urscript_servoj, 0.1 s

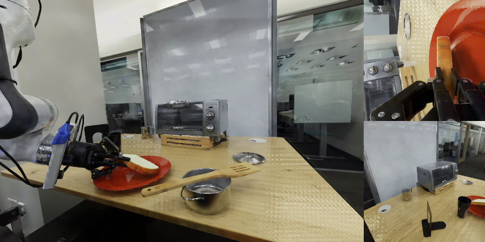R joints 36 17 -19 -162 -119 116 91, 407 -85 66, 66 -66 -36, -26 25 -93, 16. Camera 86 -478 250, 87 47 -13, 47 -88 -7
servoj([0.6305, 0.2978, -0.3397, -2.8223, -2.0780, 2.0314, 1.5857])
rq_move(209)

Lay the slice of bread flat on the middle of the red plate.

servoj([0.6139, 0.2603, -0.3472, -2.8076, -2.0848, 2.1170, 1.5440])
rq_move(122)
